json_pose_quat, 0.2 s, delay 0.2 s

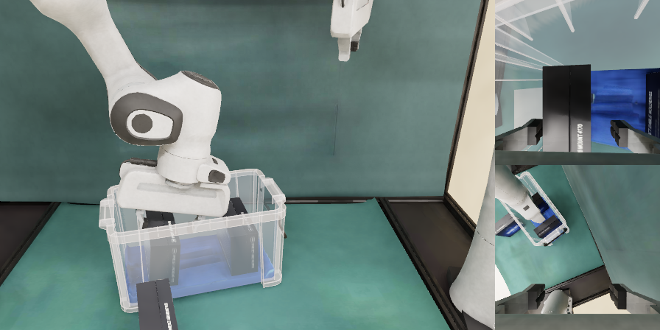R 237 -234 411, 0 -1 -100, 92 -39 1, 78. L 120 105 108, -6 25 -97, 23 -94 -26, 77. Camera -594 -30 563, 91 -2 -42, -2 -100 0
{"right": {"position": [0.237, -0.234, 0.411], "rotation": [0.005, 0.833, 0.553, -0.001], "gripper": 0.078}, "left": {"position": [0.120, 0.105, 0.108], "rotation": [0.131, -0.984, -0.121, 0.014], "gripper": 0.077}}

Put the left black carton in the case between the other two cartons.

{"left": {"position": [0.090, 0.109, 0.195], "rotation": [0.096, -0.988, -0.121, 0.012], "gripper": 0.073}}
